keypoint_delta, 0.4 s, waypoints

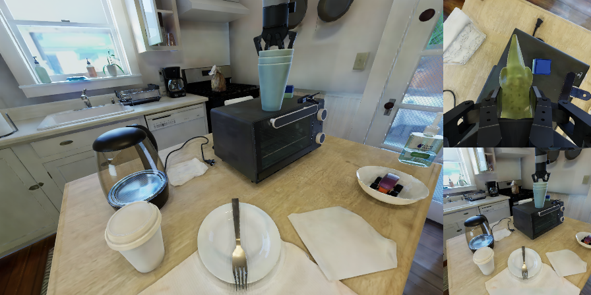R 182 21 650, 9 98 17, 88 0 -48, 39. Camera 351, -3 47 88, 100 7 0

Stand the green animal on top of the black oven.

R478574506535500481466500517
